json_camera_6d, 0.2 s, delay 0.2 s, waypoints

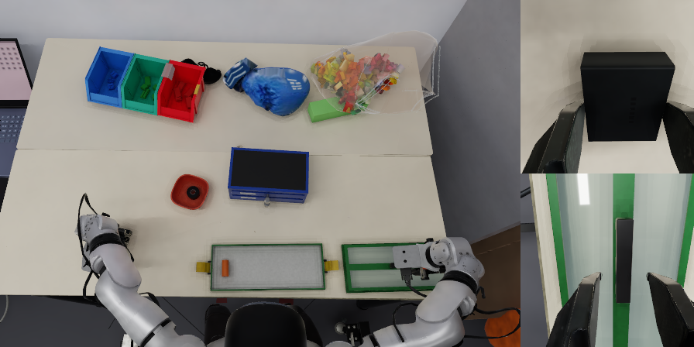R 362 217 947, -19 36 91, -2 -93 36, 30. L -363 165 1003, 0 29 96, -97 -22 7, 46. Camera 1018, 2 -37 -93
{"right": {"position": [0.362, 0.217, 0.947], "rotation": [-0.982, -0.051, -0.182, -0.019, -0.931, 0.364], "gripper": 0.030}, "left": {"position": [-0.363, 0.165, 1.003], "rotation": [-0.236, 0.931, -0.278, -0.972, -0.224, 0.072], "gripper": 0.046}}

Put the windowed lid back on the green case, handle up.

{"right": {"position": [0.359, 0.225, 0.972], "rotation": [-0.982, -0.054, -0.179, -0.014, -0.933, 0.360], "gripper": 0.030}, "left": {"position": [-0.348, 0.154, 0.973], "rotation": [-0.240, 0.929, -0.281, -0.971, -0.228, 0.075], "gripper": 0.000}}
